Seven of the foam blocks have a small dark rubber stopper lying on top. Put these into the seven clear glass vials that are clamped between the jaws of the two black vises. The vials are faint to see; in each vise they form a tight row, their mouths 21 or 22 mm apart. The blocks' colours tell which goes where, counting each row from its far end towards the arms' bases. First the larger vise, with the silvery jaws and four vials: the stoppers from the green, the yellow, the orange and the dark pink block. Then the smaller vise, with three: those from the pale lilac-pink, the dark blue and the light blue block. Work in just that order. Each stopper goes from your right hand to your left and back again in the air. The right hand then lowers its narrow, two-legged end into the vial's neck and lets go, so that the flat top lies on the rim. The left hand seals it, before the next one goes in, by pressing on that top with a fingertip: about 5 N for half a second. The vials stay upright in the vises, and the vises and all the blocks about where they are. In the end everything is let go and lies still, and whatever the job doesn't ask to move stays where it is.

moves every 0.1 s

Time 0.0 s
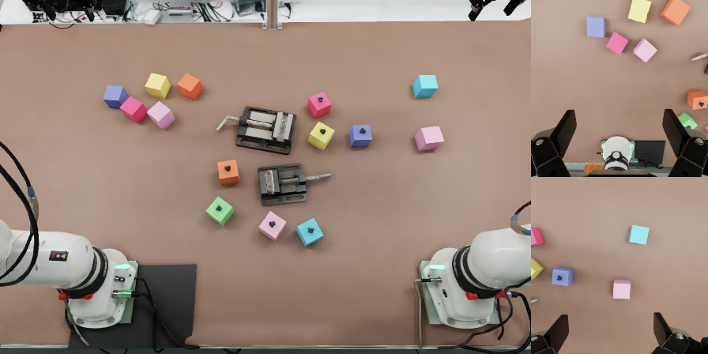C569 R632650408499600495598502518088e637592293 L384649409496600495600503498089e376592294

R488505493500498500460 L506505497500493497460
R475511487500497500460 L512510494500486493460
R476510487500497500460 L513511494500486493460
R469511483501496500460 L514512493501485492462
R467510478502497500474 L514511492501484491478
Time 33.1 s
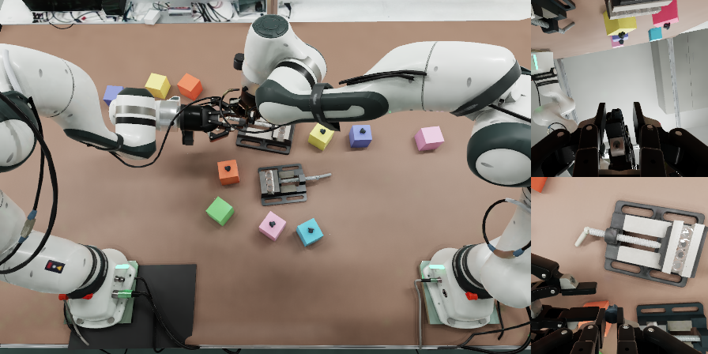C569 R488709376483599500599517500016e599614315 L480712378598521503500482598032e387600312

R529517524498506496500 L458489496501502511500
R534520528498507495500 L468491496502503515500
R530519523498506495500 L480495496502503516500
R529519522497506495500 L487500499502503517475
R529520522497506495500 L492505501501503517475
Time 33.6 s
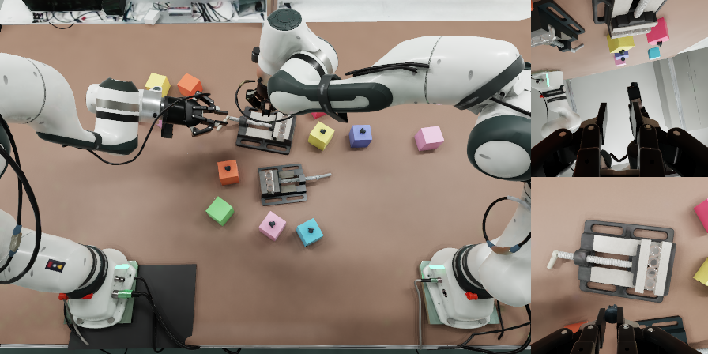C569 R499714385488599501599512492016e601614317 L470709379593536504504479598029e384595302

R527521522497506495500 L495509502501503517478
R528525524497506495500 L498511505501504517494
R528528524497507494500 L501511508502504518500
R525528523497506494500 L503510511502504517500
R517536517497505495500 L505509512502504517500
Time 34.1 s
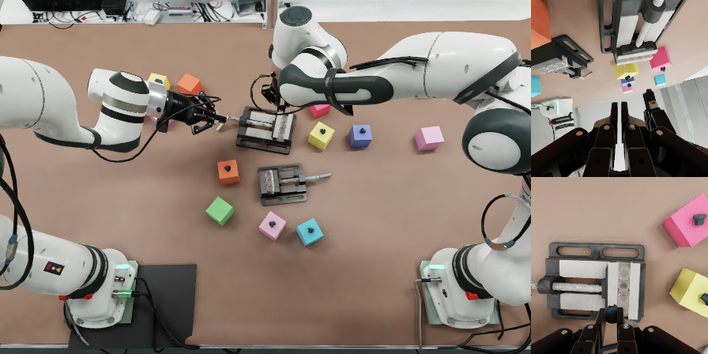C569 R512722394495600500598505483016e602617321 L468713380582557503511478597006e385593297

R509542512497504496500 L506510512501504517494
R503544508498504497500 L506510512501504516514
R497537507499503499500 L507512514501504519500
R492529507 L508515515501505522500
R491519506 L510518517501505524491
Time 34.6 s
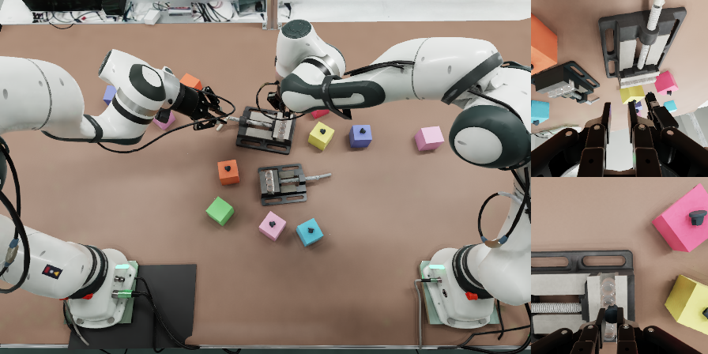C569 R516735395499600497598501479016e601621325 L468716382565576502520480596020e387594297

R491513505 L512520519501505524486
R491508505 L513523521501505524488
R491506505 L512526522501505524500
R491505505 L510528523500505525500
R492505505 L508528524500505525500
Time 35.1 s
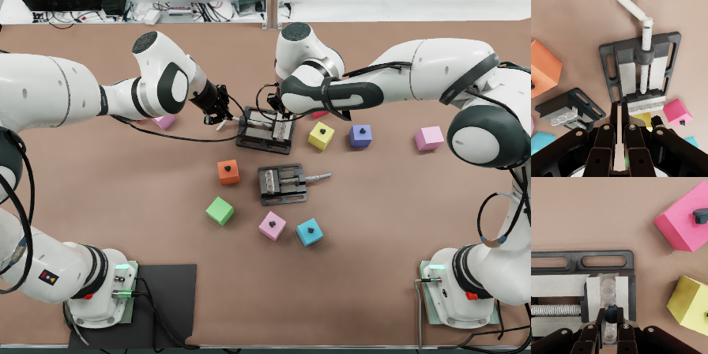C569 R516736395498600498598501479016e601622325 L471719385538592503531484594007e392596300

R492505505 L507528523499505524500
R492505505 L505526520498505522500
R493504504 L503525519497505520500
R495503503 L500521516497503515500
R498501502 L498520516497503514500
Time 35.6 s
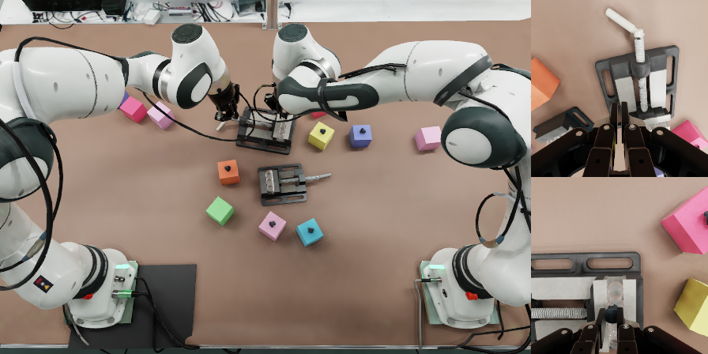C569 R514738396498600498598502479016e599624326 L475723389519598502538491592007e399600306

L496520515497503515500
R502498500 L495520515498503517500
R502498499 L496520515498503517500
R503498498 L497518514498502514500
R503499498 L495517513498501510500
